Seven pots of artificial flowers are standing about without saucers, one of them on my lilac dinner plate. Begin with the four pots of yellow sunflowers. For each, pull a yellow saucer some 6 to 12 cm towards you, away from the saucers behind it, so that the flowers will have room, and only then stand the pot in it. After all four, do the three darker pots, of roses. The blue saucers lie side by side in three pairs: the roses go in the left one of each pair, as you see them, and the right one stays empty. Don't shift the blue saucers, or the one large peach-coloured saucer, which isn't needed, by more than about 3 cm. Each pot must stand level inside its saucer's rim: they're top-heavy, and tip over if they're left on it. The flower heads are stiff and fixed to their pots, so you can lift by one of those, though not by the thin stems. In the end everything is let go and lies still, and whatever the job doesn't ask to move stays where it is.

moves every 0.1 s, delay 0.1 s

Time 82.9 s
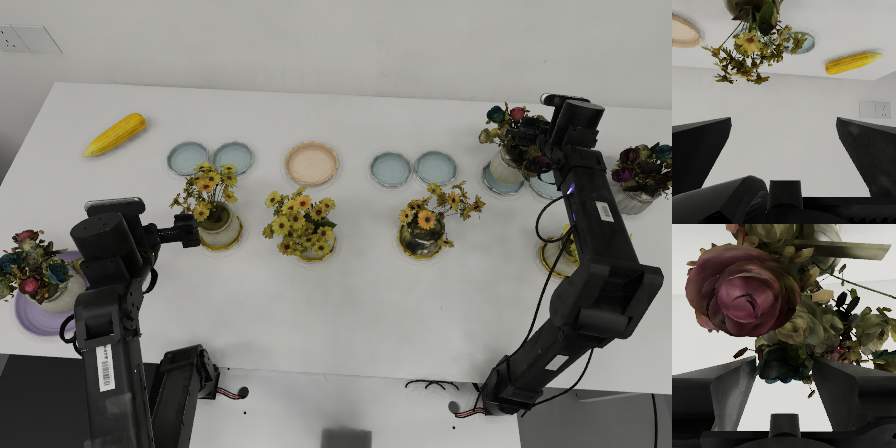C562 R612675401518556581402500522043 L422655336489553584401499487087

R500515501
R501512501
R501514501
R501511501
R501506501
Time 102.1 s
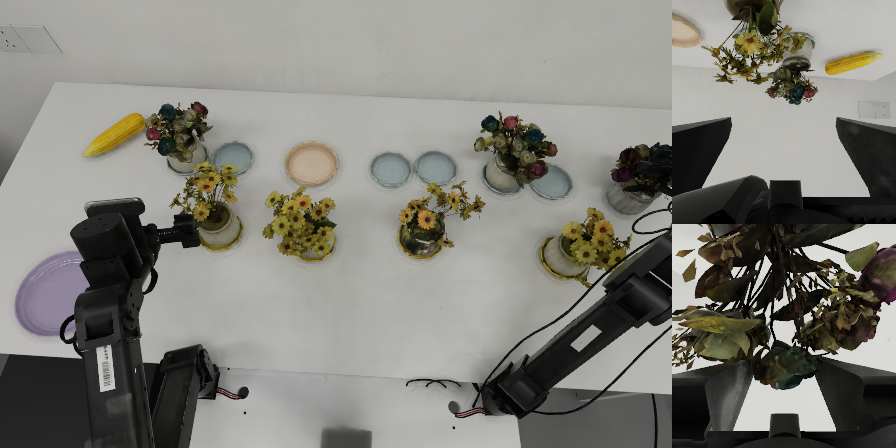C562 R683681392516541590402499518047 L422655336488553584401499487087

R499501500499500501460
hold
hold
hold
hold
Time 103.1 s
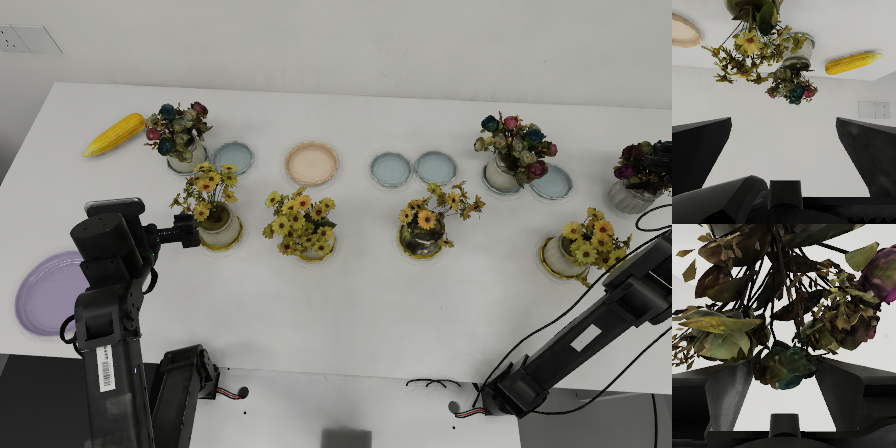C562 R682674392514545588402496518047 L422655336488553584401499487087

R460440492504498497490
R449442491503498497490
R446446491503497498490
R445453491502497498490
R443455491503497498490
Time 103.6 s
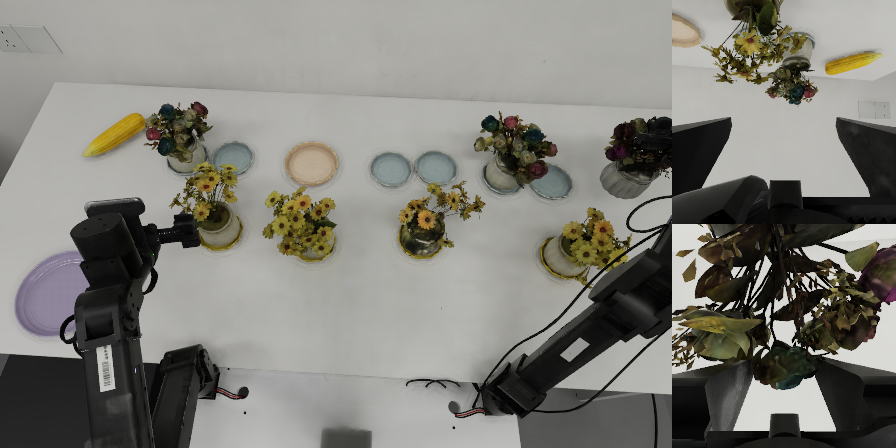C562 R659652389511544589401497513047 L422655336488553584401499487087

R441458493503497498490
R440459494503496499490
R439462496503495499490
R438466496503495499490
R436469499504495498490
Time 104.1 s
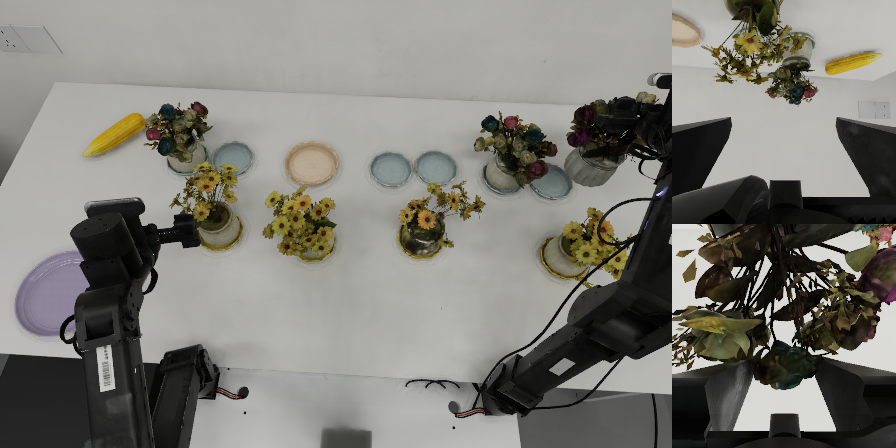C562 R628639388503545589400497505047 L422655336488553584401499487087

R436471500504495498490
R435478504504494499490
R436483505503494499490
R436488508504494499490
R437493510505494499490
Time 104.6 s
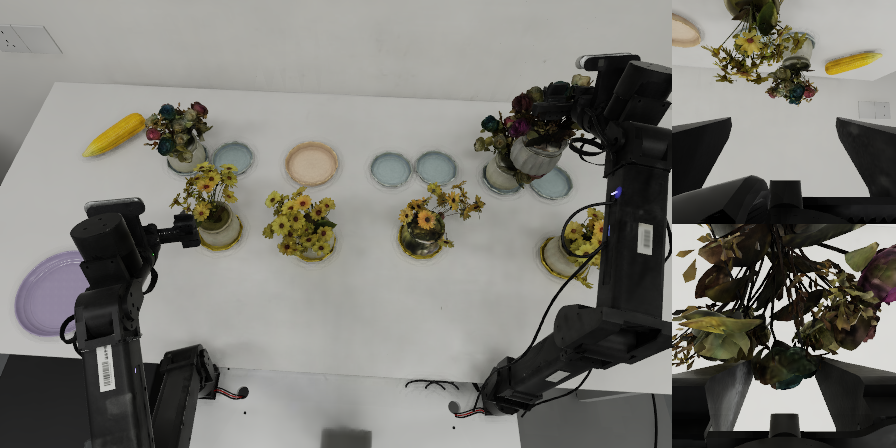C562 R595635392492546588400498492047 L422655336488553584401499487087

R439498514505495500490
R440501517506495500490
R442509519506495500490
R444514521506495501490
R447517522506495501490
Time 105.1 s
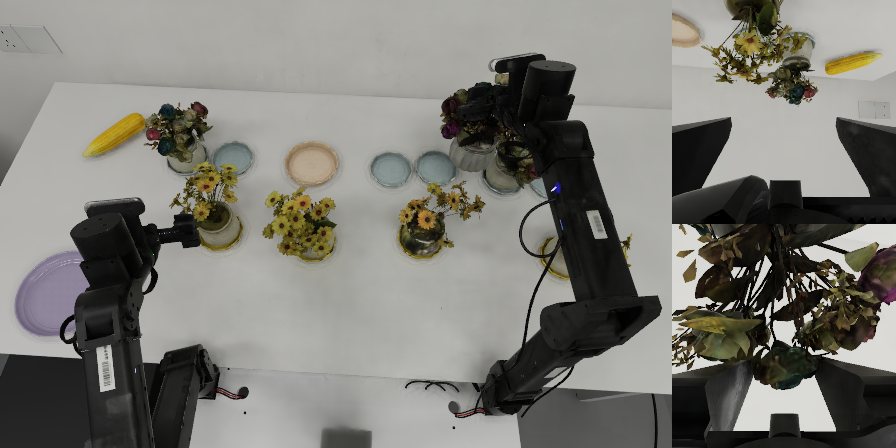C562 R564645400481547586402498480047 L422655336488553584401499487087

R449518523507496501490
R451522523507496501490
R453524524506496502490
R459524523506497502490
R464522521506498502490
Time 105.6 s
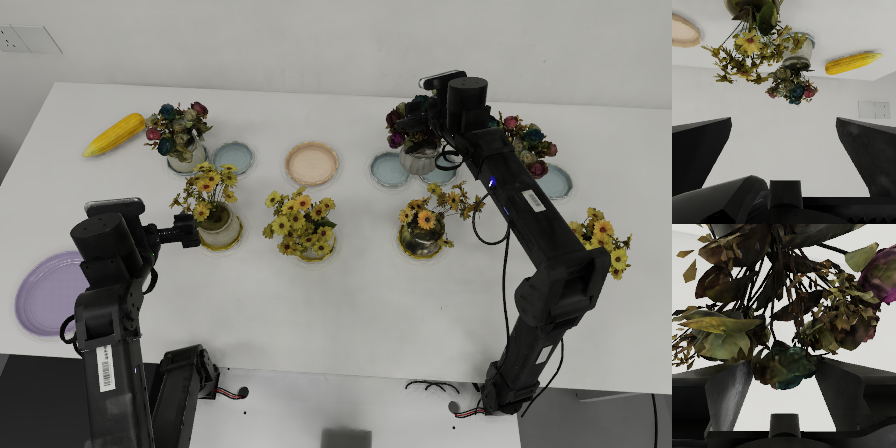C562 R540664410473547584404498470047 L422655336488553584401499487087

R473516517507499502490
R480512515507500502490
R491499511507501502490
R498489507506501502490
R502483505506501503490
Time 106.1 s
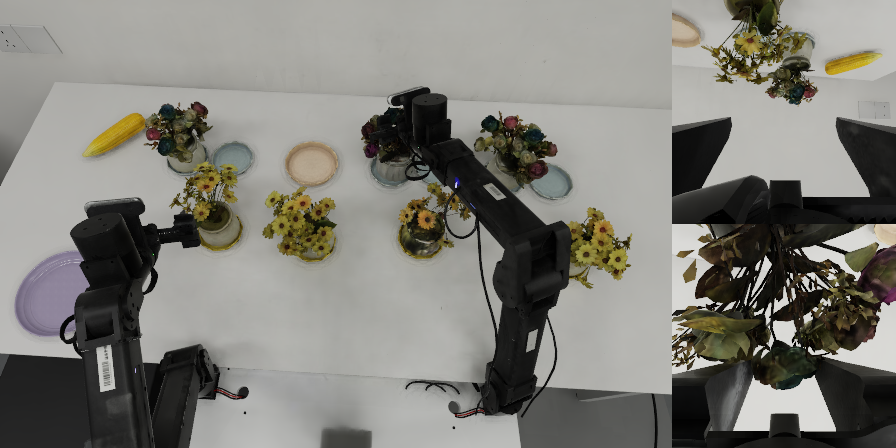C562 R532675414471547583405499468047 L422655336488553584401499487087

R502483505506501502490
R502483505506501502490
R501483504505501502490
R502486503504501502490
R502489502503501501490
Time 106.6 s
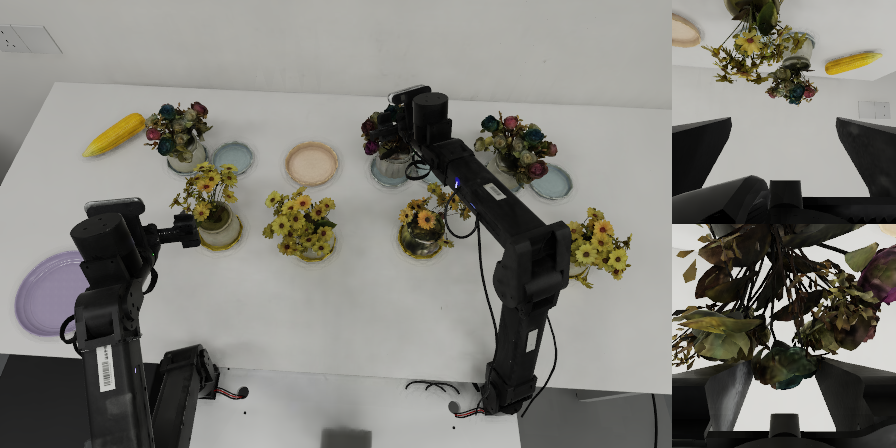C562 R532673415471544585405499468047 L422655336488553584401499487087

R501493501
R500497501
hold
hold
hold
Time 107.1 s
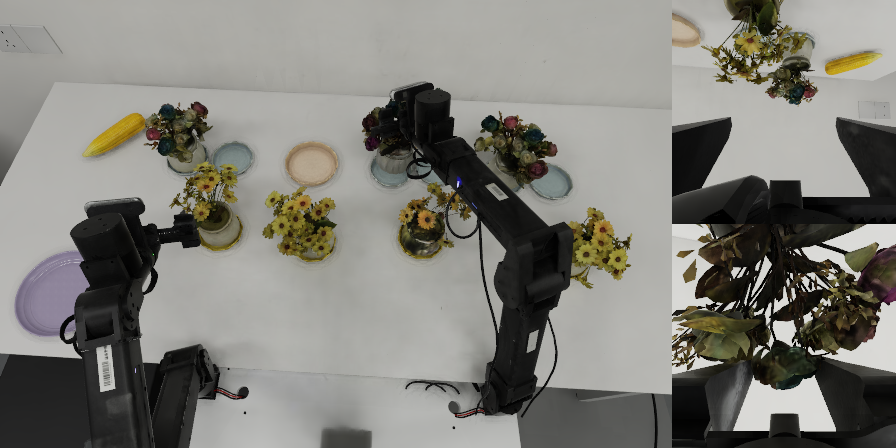C562 R532671416471542586405499469047 L422655336488553584401499487087

hold
R499507498501500500490
R498514497502501501490
R498517498
R499515499
R500512501
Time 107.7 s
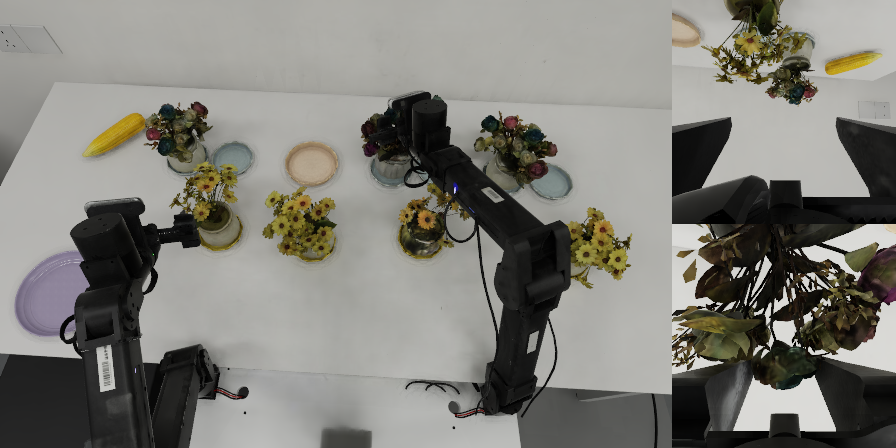C562 R532676415472541587405499470047 L422655336488553584401499487087

R500516500
R500512501
R500508501
R500504500
R500504500
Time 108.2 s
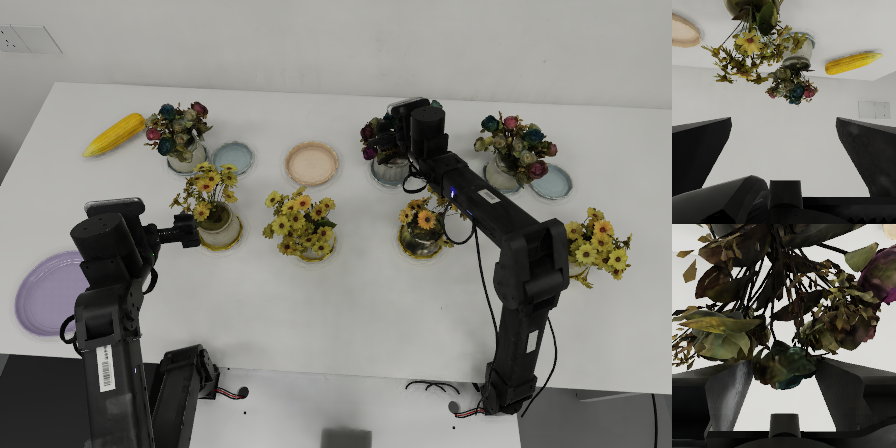C562 R532678415472540587405499470047 L422655336488553584401499487087

R500504500
R500504500
R500504500
R500503500
R500502500
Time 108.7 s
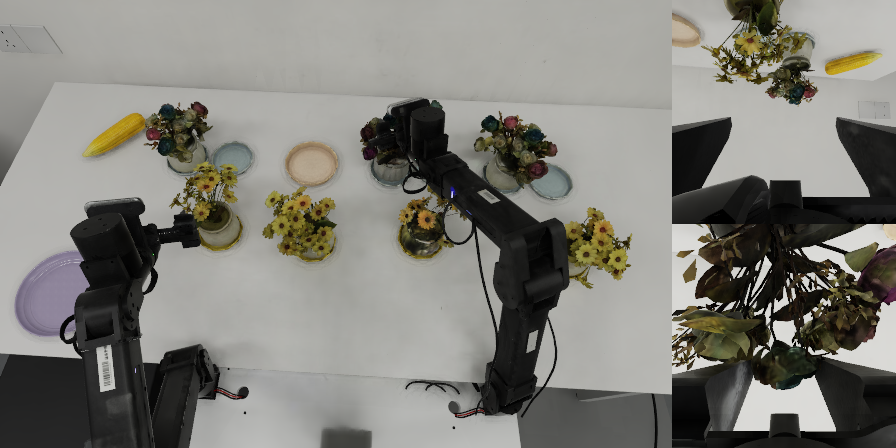C562 R532679415472540587405499470047 L422655336488553584401499487087

hold
hold
R500501500499500499523
R500501500499500499523
R500501500500500500519
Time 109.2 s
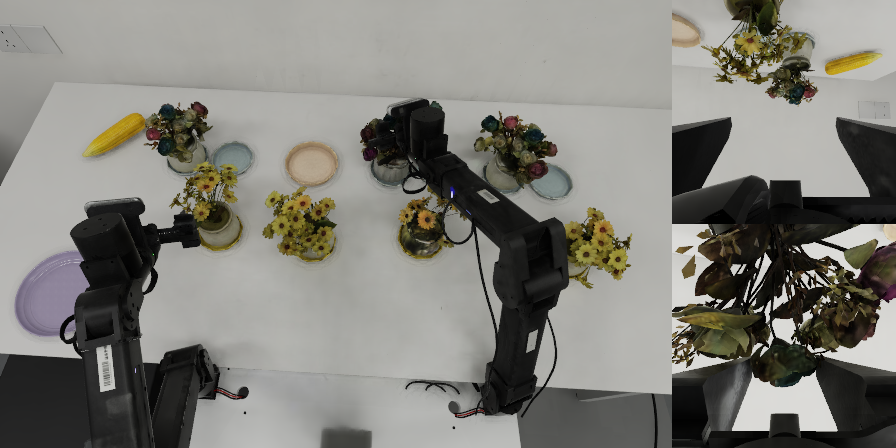C562 R532678415472539588405499470065 L422655336488553584401499487087

R500506498
R500506498
R500503499
R500503499
R504497488
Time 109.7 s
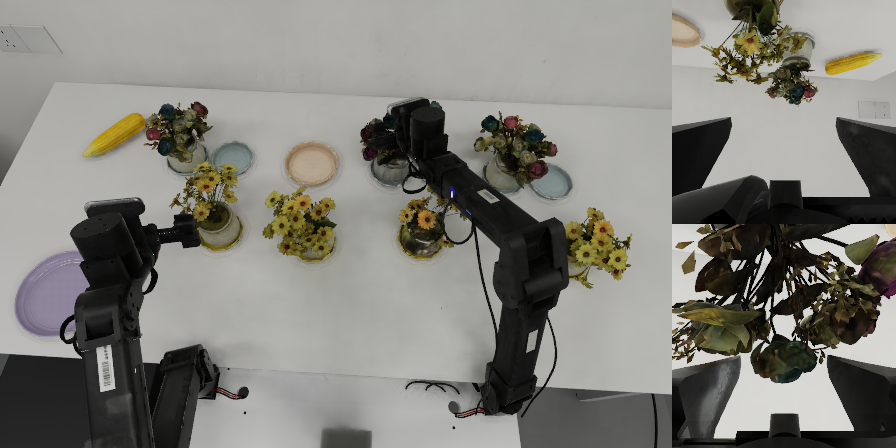C562 R532679415472540587405499470068 L422655336488553584401499487087

R509492477
R513483466499500499500
R515480462
R524482453495501498500
R532486447491501497500
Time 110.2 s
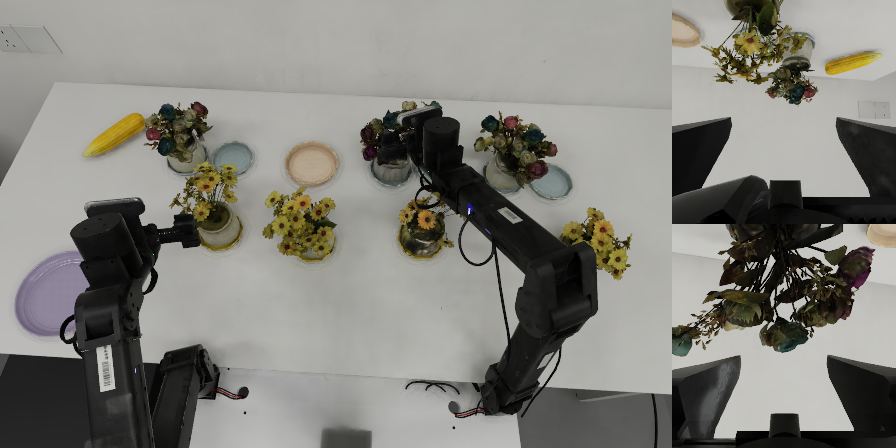C562 R538672399472542586405499470068 L422655336488553584401499487087

R539488444488503495505
R542490443486504495505
R544493442486505496509
R545494442487507496506
R545494442490509498509
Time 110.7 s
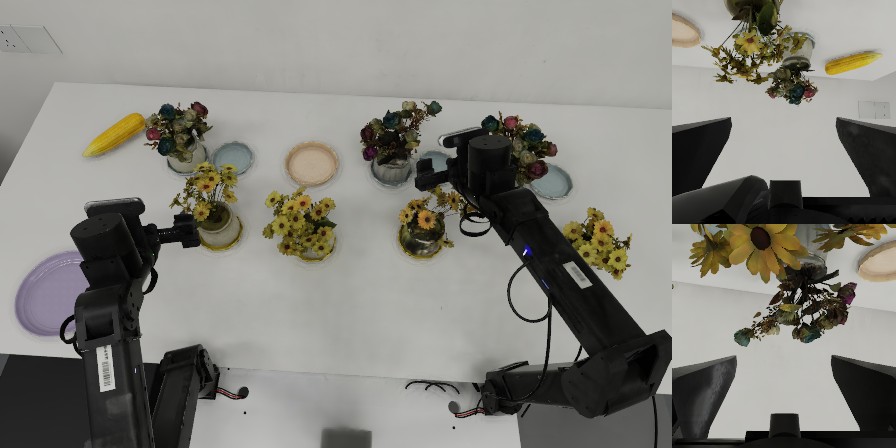C562 R556665371481558579403500477077 L422655336488553584401499487087

R545493442492510498506
R546492443496513499508
R546491444500514500505
R544491446503515501500
R541491449505514501500
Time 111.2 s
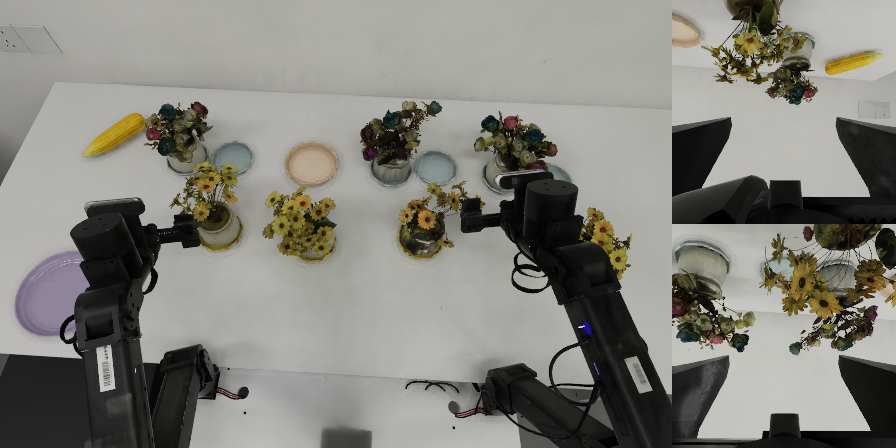C562 R576659344496560580400499496087 L422655336488553584401499487087

R534493457505512500500
R528494464505509500500
R516497479503505500500
R505499491
R499502498
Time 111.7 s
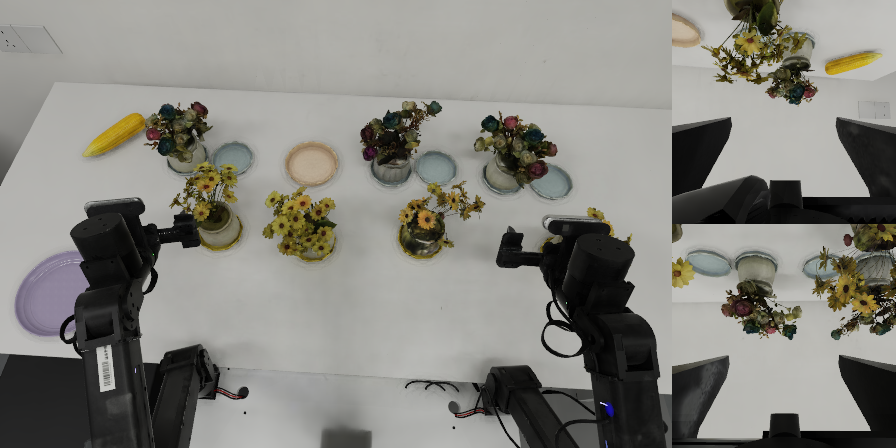C562 R587656330507555584400499509087 L422655336488553584401499487087

hold
hold
hold
hold
hold
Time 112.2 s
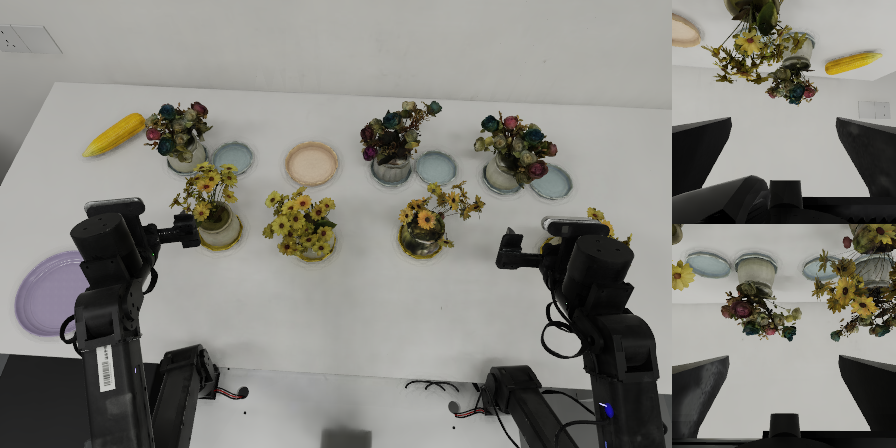C562 R587657329507555584400499509087 L422655336488553584401499487087

hold
hold
hold
hold
hold
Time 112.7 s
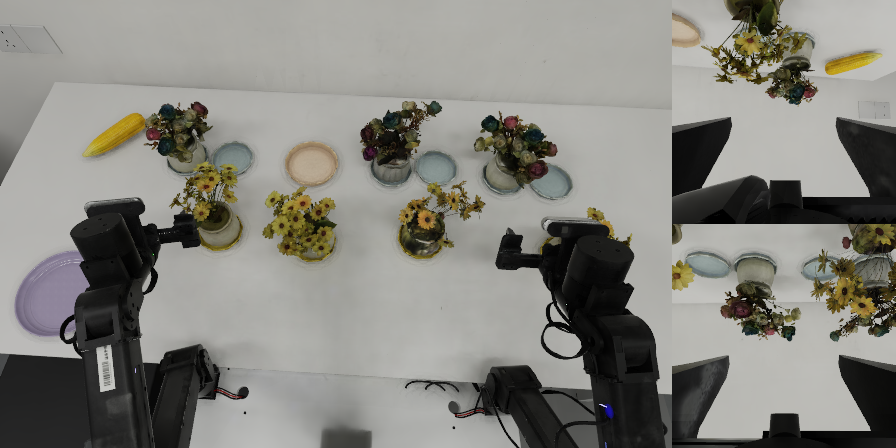C562 R587657329507554584400499509087 L422655336488553584401499487087

hold
hold
hold
hold
hold
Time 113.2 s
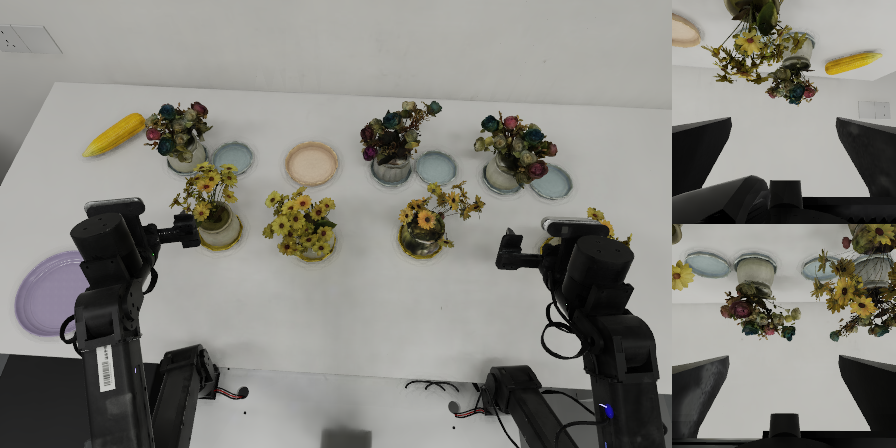C562 R587657329507554584400499509087 L422655336488553584401499487087

hold
hold
hold
hold
hold
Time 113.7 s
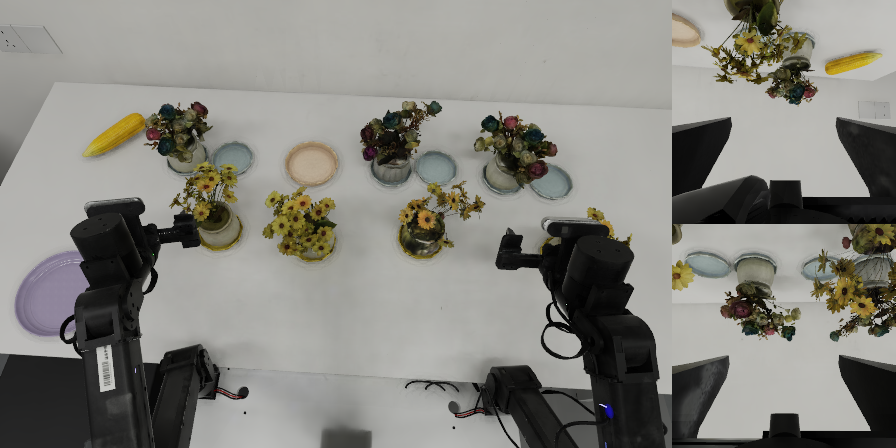C562 R587657329507554584400499509087 L422655336488553584401499487087

done
